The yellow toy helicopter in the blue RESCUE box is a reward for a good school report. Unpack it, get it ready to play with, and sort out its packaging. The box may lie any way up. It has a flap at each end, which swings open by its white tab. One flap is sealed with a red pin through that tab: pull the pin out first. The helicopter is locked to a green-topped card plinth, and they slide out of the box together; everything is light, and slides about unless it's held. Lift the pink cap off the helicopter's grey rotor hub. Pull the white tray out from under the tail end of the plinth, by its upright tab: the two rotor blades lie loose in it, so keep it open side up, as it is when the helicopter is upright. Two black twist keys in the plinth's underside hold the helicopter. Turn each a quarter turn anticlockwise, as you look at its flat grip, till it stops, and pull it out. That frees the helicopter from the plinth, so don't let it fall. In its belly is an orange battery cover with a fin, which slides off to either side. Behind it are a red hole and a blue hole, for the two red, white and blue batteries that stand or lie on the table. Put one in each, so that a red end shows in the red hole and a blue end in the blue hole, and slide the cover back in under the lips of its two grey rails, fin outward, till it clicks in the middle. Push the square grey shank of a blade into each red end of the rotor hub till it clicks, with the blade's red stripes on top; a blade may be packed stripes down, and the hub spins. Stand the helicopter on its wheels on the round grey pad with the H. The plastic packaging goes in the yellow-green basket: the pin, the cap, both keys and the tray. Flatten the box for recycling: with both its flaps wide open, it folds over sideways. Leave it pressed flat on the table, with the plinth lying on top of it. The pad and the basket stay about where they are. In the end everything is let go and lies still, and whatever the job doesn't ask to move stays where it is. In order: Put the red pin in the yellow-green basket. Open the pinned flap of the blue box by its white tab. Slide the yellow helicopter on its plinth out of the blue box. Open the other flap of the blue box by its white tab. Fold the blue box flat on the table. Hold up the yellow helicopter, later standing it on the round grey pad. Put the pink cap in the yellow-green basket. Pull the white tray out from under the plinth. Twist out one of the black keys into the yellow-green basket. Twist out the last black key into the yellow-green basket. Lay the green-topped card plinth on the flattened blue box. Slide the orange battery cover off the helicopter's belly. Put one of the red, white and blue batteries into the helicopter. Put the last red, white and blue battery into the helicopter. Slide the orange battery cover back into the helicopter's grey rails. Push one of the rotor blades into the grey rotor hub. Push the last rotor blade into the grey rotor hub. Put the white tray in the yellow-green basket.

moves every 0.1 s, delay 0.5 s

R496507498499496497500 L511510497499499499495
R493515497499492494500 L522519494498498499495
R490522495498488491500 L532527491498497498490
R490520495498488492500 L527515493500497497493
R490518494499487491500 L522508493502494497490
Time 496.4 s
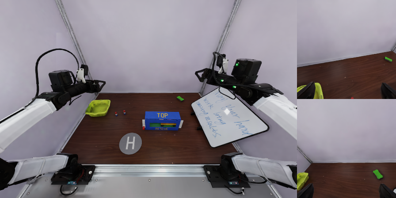C539 R572559384462519591589535530093 L417574392540519589591480463094

R489518494499486490500 L520505493503492497490
R488524494499485489500 L527512489503493497490
R490522495498487491500 L521509491502494497495
R490524495498487491500 L517510492502492497490
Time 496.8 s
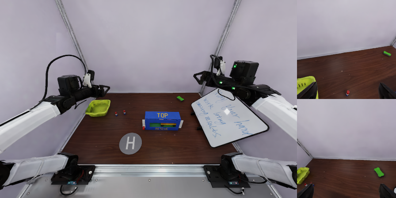C539 R570562383459522588588533533093 L423583390541525588591479463088

R489524495498486490500 L516508491502491497490
R488526494498484489500 L523515487500492497491
R490523495498487491500 L518513489500493497500
R490524495498486491500 L516514490499492498490
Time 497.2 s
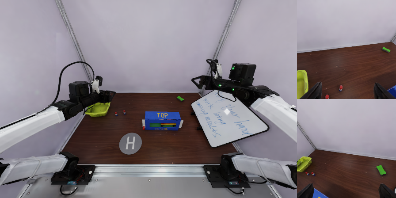C539 R568567382450527582586526544093 L434592385539529587592479466074

R490524494498486491500 L517517489498491499490
R489526493498484489500 L523522485497492500491
R491523494498487491500 L518519488498493499500
R491523493498486491500 L514520488498492500490
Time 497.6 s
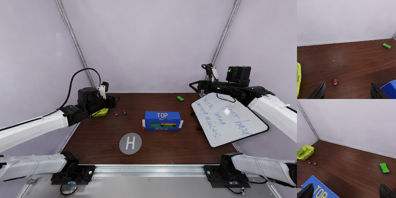C539 R565573381443533575582520553093 L441598380536532588593480469063

R490522492498486491500 L514520486498491500490
R489525491498484490500 L521523482497491501491
R490520492498486492500 L517520485497492500500
R489519492498485492500 L514522486496491501500
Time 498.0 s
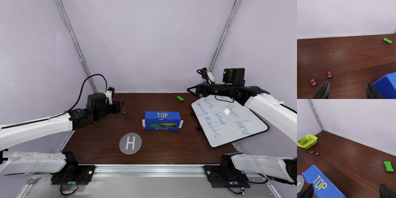C539 R562579380438540567577515562093 L448605375533537587594481472052

R488517491499484492500 L514521486496490502500
R486518491499483491500 L520525482496491503500
R487511491500485493500 L518517486497492502500
R487509491501485493500 L517514487498491501500
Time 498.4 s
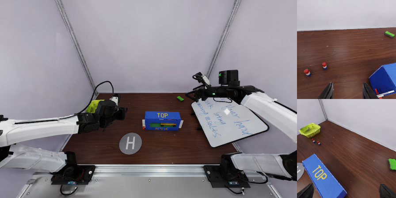C539 R560585379435547560571511569093 L454611370529540587596483476042

R487510491501484493500 L519513488499490500500
R486513491500483492500 L525517484498490501500
R488510492500485494500 L519515487498492502500
R488511491499485494500 L517516488499491502500
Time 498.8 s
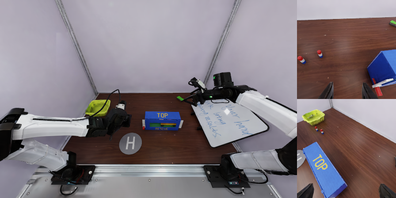C539 R558594377433556549563508577093 L461622363523548585597488481041

R488512490500484493500 L518515489499491502500
R485514490499482492500 L526520487499491502500
R488511492499485494500 L519515489500493502500
R489512492499485494500 L517515490500492502500
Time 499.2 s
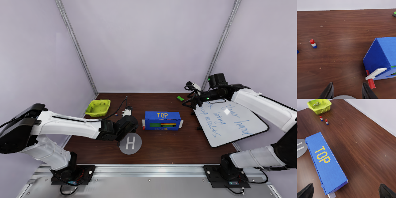C539 R555600376433562540554504584093 L468630358517552583599491486041

R490513491499485493500 L518514490501491503500
R488514491499484492500 L524516490501492503500
R491511492499487494500 L518513490501494503500
R492514493499487493500 L504506494502495503500
